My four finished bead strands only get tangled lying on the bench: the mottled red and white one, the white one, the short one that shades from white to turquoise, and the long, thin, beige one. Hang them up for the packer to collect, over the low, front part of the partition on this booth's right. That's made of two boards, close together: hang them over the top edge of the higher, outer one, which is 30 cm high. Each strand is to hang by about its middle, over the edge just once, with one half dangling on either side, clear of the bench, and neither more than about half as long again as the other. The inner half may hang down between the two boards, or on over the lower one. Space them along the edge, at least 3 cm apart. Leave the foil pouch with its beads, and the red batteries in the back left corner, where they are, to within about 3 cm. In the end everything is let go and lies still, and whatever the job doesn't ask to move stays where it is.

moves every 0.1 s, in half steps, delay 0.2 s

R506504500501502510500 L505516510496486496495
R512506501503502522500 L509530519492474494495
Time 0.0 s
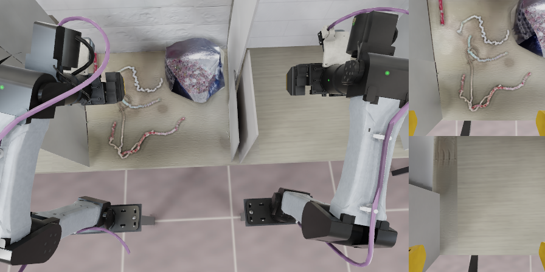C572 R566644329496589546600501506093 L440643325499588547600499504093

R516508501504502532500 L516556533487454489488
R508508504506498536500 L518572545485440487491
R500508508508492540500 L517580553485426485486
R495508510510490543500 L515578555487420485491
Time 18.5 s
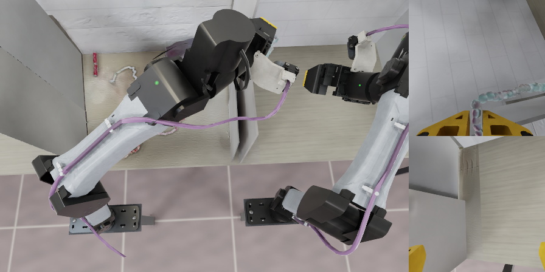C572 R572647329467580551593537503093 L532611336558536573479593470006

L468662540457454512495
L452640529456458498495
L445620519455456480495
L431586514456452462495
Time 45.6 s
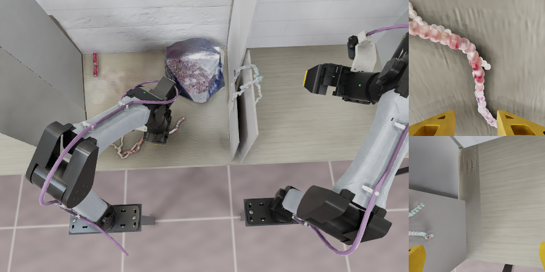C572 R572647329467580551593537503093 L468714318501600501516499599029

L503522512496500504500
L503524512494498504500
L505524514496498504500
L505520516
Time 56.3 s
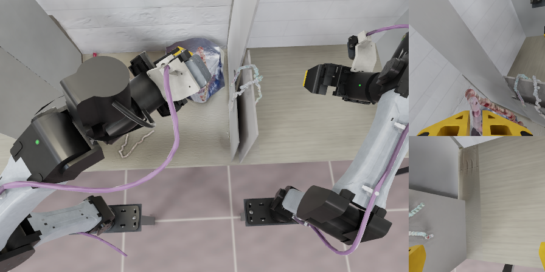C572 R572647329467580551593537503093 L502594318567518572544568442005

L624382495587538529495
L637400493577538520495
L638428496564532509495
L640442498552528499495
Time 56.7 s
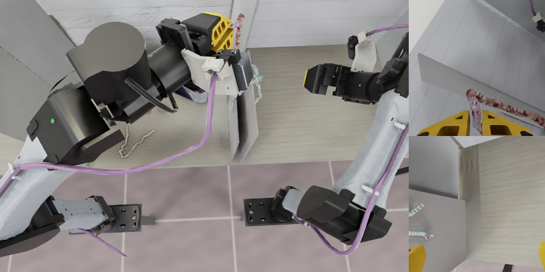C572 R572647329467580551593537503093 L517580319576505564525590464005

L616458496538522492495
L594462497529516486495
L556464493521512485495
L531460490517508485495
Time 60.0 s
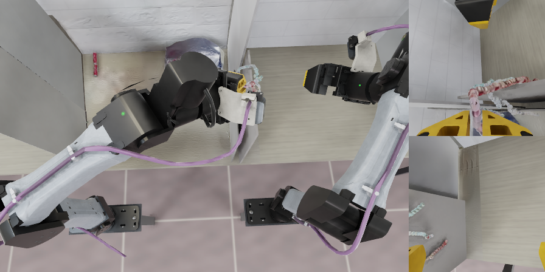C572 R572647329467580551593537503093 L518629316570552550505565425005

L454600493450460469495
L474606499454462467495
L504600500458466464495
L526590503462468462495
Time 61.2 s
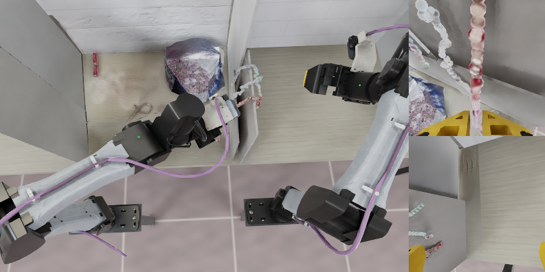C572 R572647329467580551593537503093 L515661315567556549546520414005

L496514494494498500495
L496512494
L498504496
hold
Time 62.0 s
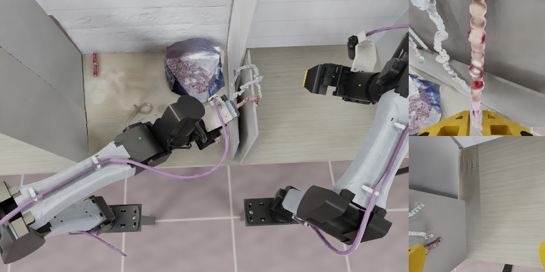C572 R572647329467580551593537503093 L515663315567556548548517414005

L498500500500502500525
L498500500500502500525
L498498500500500500519
hold
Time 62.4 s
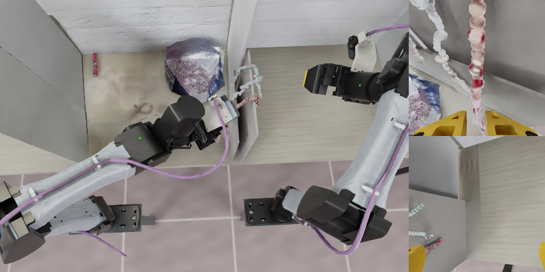C572 R572647329467580551593537503093 L515663315567556548547517413028

L498496502
L498496502
L498496502
L498496502
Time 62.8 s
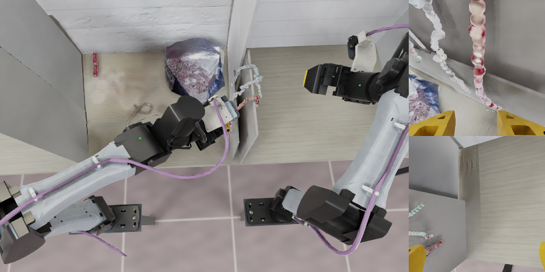C572 R572647329467580551593537503093 L515664314567557547547517413029

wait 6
L469488486
L440476471
L390488462489494509500
L356510464477486521500
L341562479456478540500
L341608483439474553500
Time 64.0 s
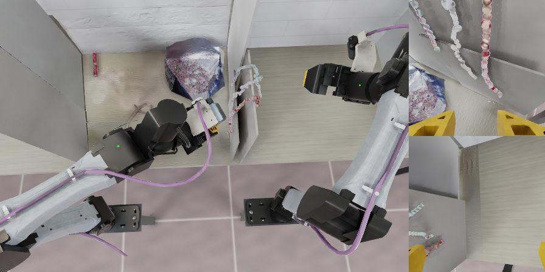C572 R572647329467580551593537503093 L498656311564557551553515417029

L342630487429472560496
L347622486427472558500
L349610484425472554495
L349604482425472552500
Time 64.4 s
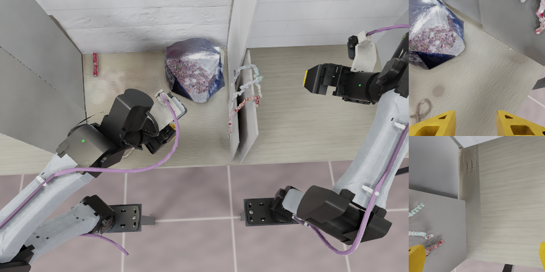C572 R572647329467580551593537503093 L472672313535585540568507427026

L355608474433474548500
L362612468440476543500
L394624456466484532500
L419640445487490521500
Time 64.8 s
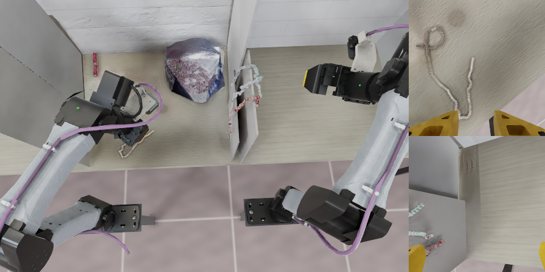C572 R572647329467580551593537503093 L450687313512598518580502440024

L455622449503498512500
L481578479522502503500
L493534512526502499500
L497516518518502501500
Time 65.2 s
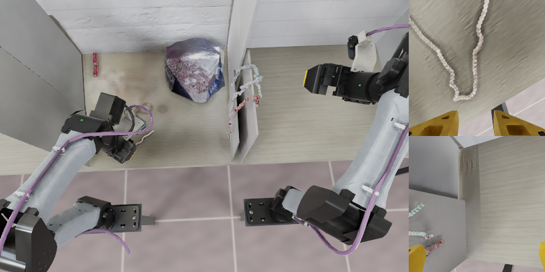C572 R572647329467580551593537503093 L443705303506599513581503442024

L497508514508502502500
L494510504
L492512496498502506500
L492514492496502506500
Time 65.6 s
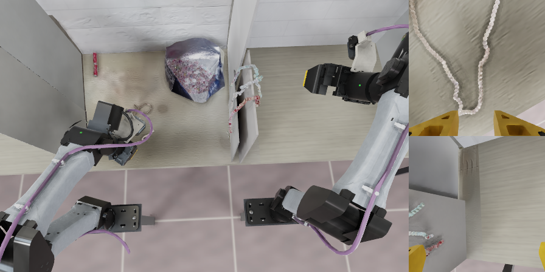C572 R572647329467580551593537503093 L444705306508597523582507443024

L492512492494502506500
L494510494496500504500
L496508496
L498508494
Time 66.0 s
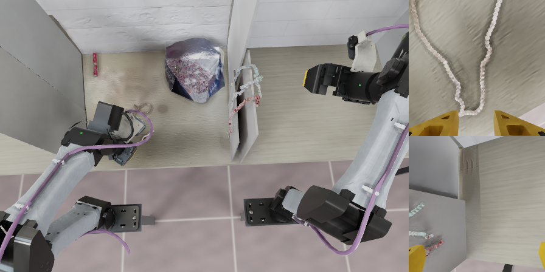C572 R572647329467580551593537503093 L443706306506597522581508442024

L498506496
hold
hold
hold
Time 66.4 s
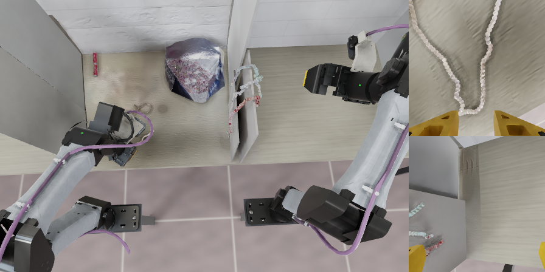C572 R572647329467580551593537503093 L442707305505598521581508442024

hold
L508518500486502503500
L512534501476504507500
L512528505478502505500
L511512515488500503500
L511500523496496500500
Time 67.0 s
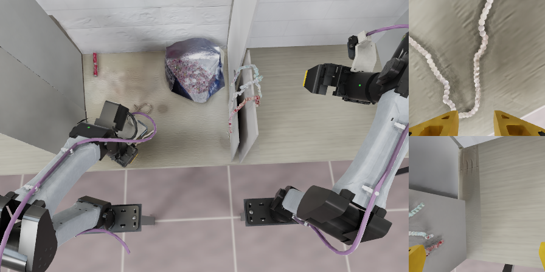C572 R572647329467580551593537503093 L443714303501600506580503440024

L509504521494494502500
L507506514492494502500
L507502516494494502500
L507498516496494500500
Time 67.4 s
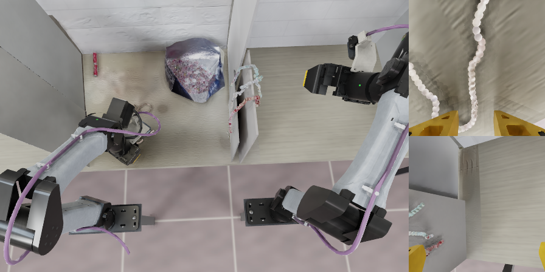C572 R572647329467580551593537503093 L443717304500600501580501440024

L507498514498494500500
L507500512496494500500
L507506510494494502500
L506512508492496502500
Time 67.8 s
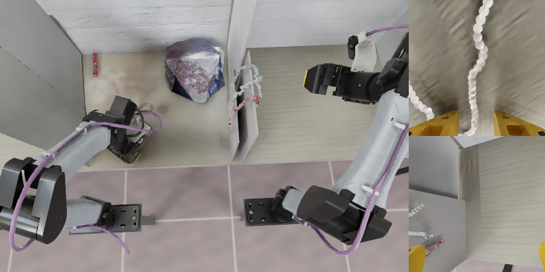C572 R572647329467580551593537503093 L443717304499600498580500441024

L506512508494496502500
L506512508496496500476
L506512508498496500476
L508510502498496498491
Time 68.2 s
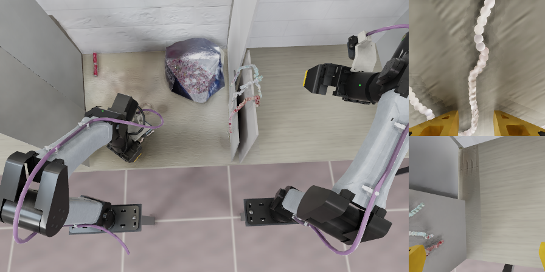C572 R572647329467580551593537503093 L443717305497600496581500441006

L508508496496496498500
L506508496494496498500
L506508496494496498500
L506508496494496498498
L506508496494496498498
L506508496494496498498
L506508496494496498498
L506508496494496498498
L506508496494496498498
L506508496494496500498
L506508496494496500498
L506472500511488491498
L506436502525482481498
L506390508548472471498
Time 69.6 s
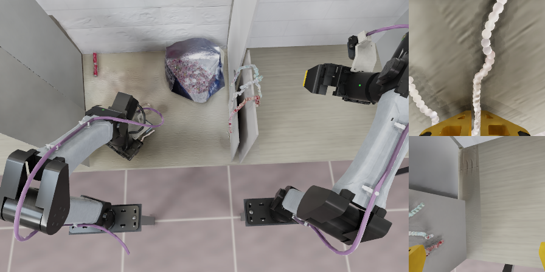C572 R572647329467580551593537503093 L443716306498600499581501441003

L507356510564464461498
L508346502565460453498
L510354495561460451498
L516354493553462447498
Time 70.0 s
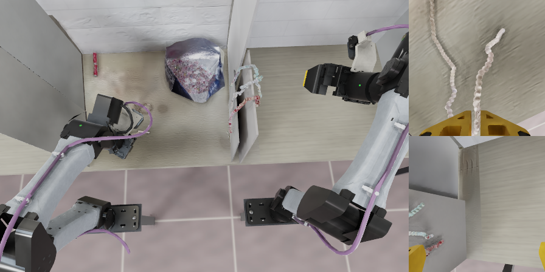C572 R572647329467580551593537503093 L443696310510594534588508453003

L524348497553464443498
L534334502548468436498
L542314508548472433498
L554304507540482428498
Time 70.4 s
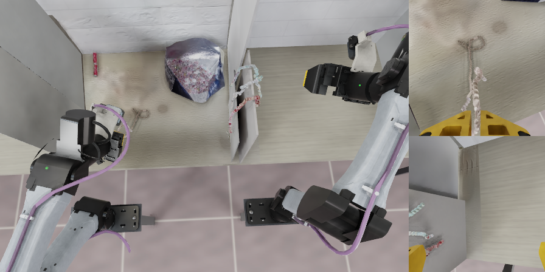C572 R572647329467580551593537503093 L444676309520576562596499471003

L562306503534488426498
L568304502528494423498
L574300498524500421498
L576300500520504419498
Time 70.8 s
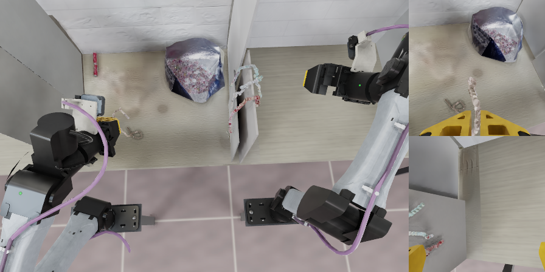C572 R572647329467580551593537503093 L451650310533556576594475477003

L576302500516506419498
L580302498514508419498
L582298494514510419498
L587298493512510421498
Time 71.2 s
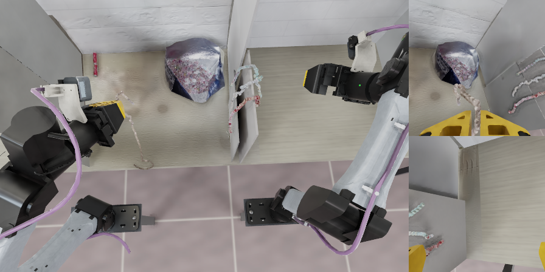C572 R572647329467580551593537503093 L462626310550538578581447474003

L584300495508510420498
L586304497504510422498
L584308497500510422498
L591314493496514424498
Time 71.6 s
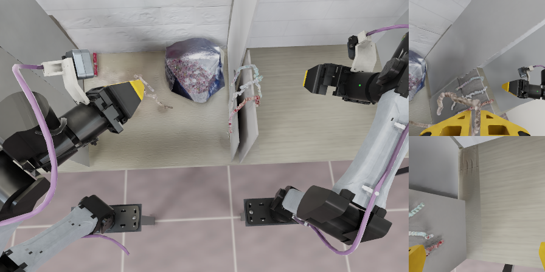C572 R572647329467580551593537503093 L480600310568518571554423467003

L593316491494518426498
L597320491492520427498
L595322487490522427498
L593330483492524427498
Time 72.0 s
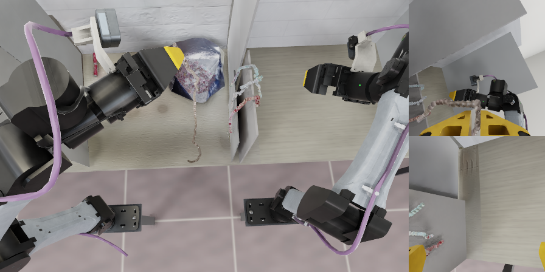C572 R572647329467580551593537503093 L501581311578504562528409470003

L593344483494526430498
L597372487499524436498
L603390490505522440498
L601412491511520445498
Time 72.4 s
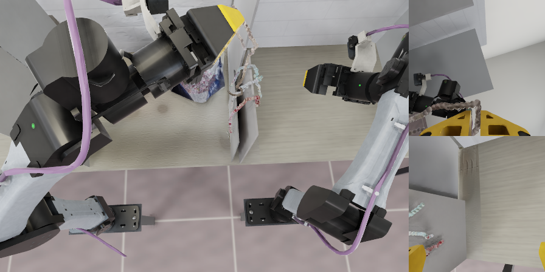C572 R572647329467580551593537503093 L518567311584488553504404473003

L595418493515518445498
L567422492517514451498
L541416486519512453498
L503414478516508461498
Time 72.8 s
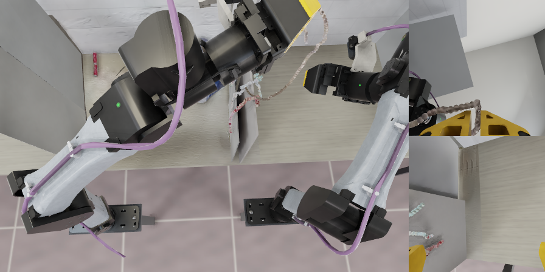C572 R572647329467580551593537503093 L540566314586476546488404473003

L479414473514506465498
L470420470512506471498
L471430474509504474498
L473438477507504478498
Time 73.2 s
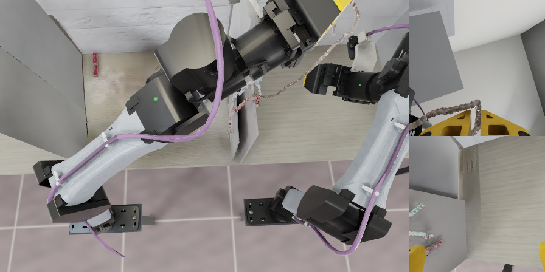C572 R572647329467580551593537503093 L544563314584468543480407470003

L475442477507504480498
L479452481507504482498
L487472489505502490498
L496492496
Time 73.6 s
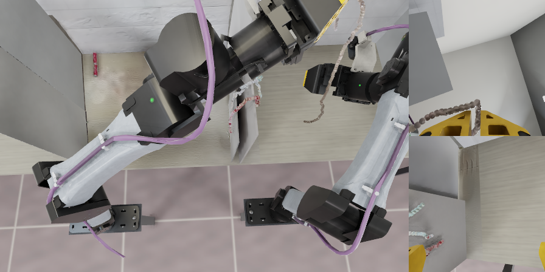C572 R572647329467580551593537503093 L541557312582460541472410467003

hold
hold
hold
hold
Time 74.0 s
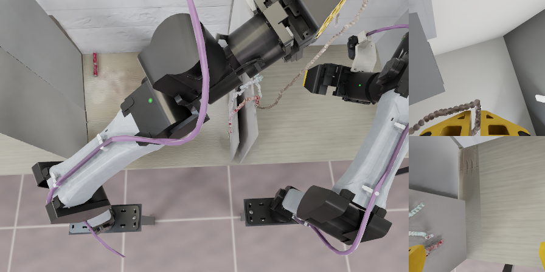C572 R572647329467580551593537503093 L541555312581458541471410467003

hold
hold
hold
hold
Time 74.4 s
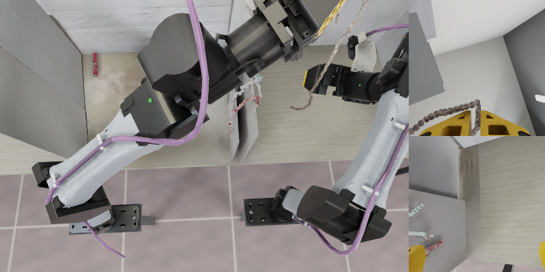C572 R572647329467580551593537503093 L541555311581458541470410467003

hold
hold
hold
hold
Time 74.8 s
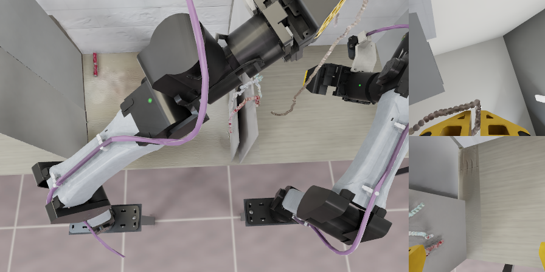C572 R572647329467580551593537503093 L541555311581458541470410467003

hold
hold
hold
hold
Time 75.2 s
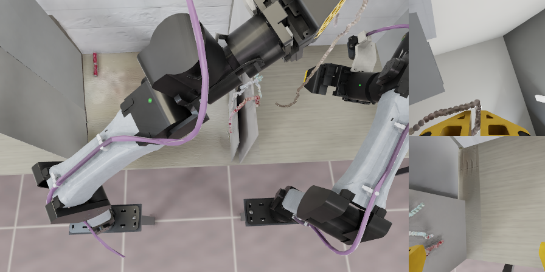C572 R572647329467580551593537503093 L541555311581458541471410467003

hold
hold
hold
hold
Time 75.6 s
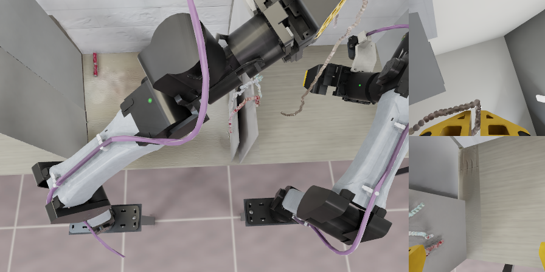C572 R572647329467580551593537503093 L541556312581459541471410467003

hold
hold
hold
hold
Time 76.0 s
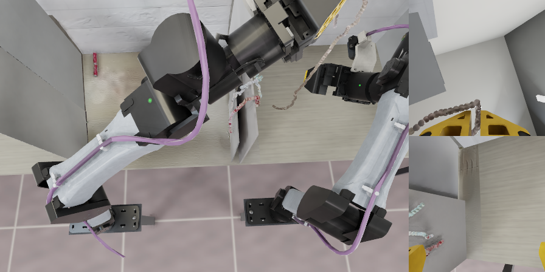C572 R572647329467580551593537503093 L541556312581459541471410467003

hold
hold
hold
hold
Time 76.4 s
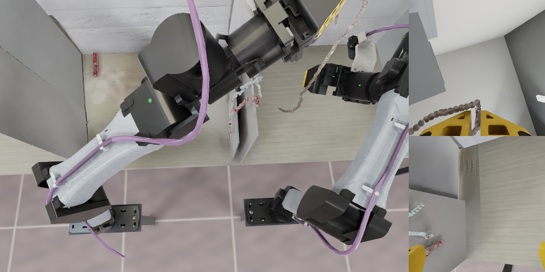C572 R572647329467580551593537503093 L541556312581459541471410467003

hold
hold
hold
hold
